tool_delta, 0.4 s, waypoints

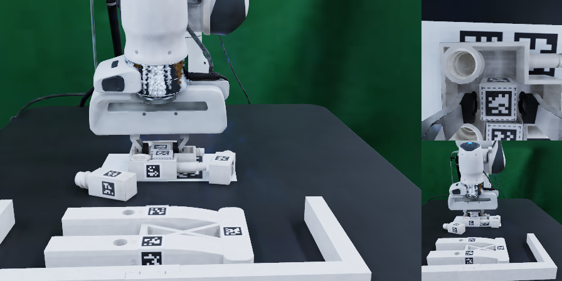R -77 242 745, -1 97 25, 100 0 5, 38. Camera 277, 0 29 96, 100 0 0

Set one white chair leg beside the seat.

R504524442499493507506
